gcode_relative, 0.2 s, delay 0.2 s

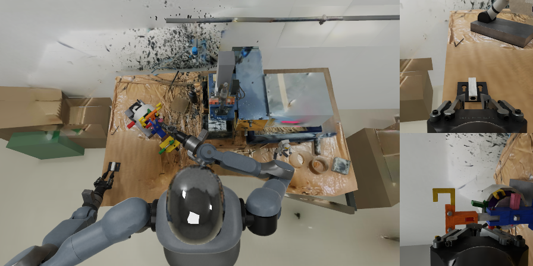R 435 195 255, 59 80 -13, -8 -10 -99, 0. L 241 499 27, 81 -8 -57, -9 -100 1, 29. Camera -16 -15 1283, 36 1 -93, -1 -100 -1

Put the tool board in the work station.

T2 G91 G1 X2.2 Y-0.5 Z-2.1 A0.0 B0.0 C0.0 S30.0
